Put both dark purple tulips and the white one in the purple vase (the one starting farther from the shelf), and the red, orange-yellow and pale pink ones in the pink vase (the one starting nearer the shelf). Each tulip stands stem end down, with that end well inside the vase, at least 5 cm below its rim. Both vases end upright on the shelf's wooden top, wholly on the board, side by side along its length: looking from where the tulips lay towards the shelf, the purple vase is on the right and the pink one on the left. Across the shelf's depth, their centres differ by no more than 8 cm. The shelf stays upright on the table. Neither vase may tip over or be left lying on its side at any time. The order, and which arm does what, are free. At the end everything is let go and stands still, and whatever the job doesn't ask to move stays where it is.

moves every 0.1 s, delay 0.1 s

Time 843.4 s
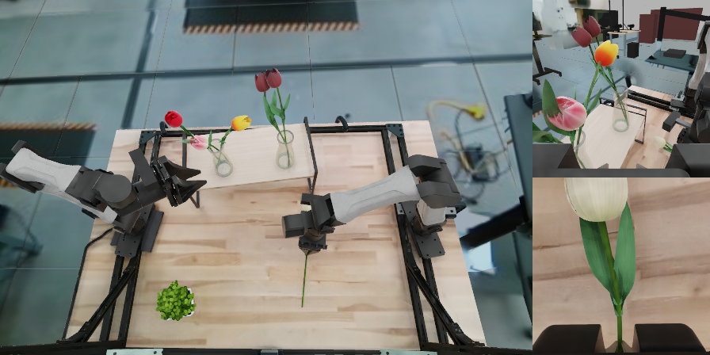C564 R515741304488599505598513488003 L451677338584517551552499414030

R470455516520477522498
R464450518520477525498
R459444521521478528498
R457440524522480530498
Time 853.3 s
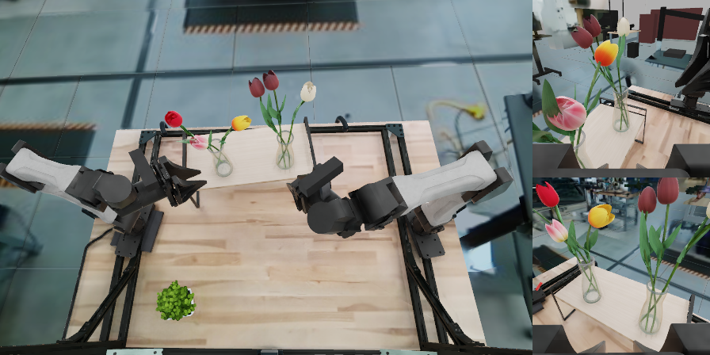C564 R506675333445527579582501558030 L451677338584517551552499414030

hold
hold
hold
hold
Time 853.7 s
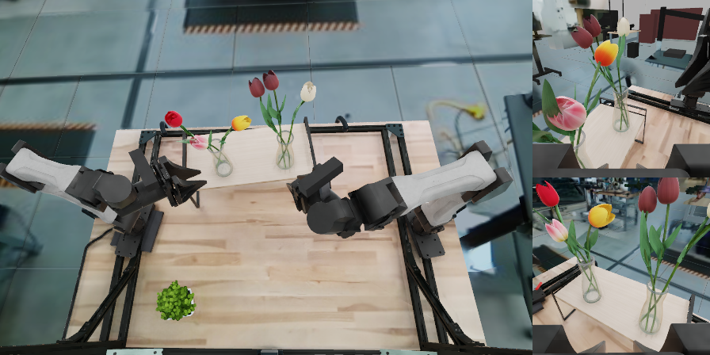C564 R506675333445527579582500558030 L451677338584517551552499414030

hold
hold
hold
hold
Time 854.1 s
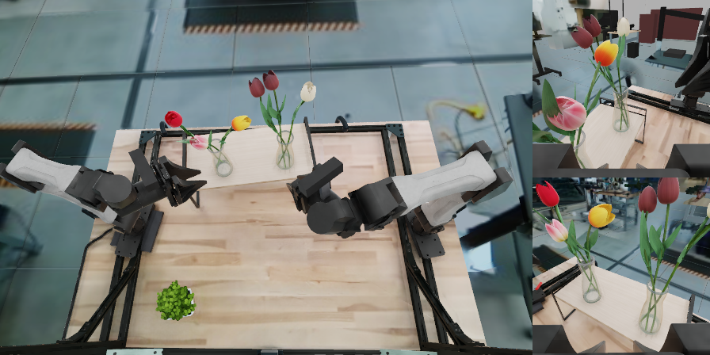C564 R506675333445527579582500558030 L451677338584517551552499414030

done
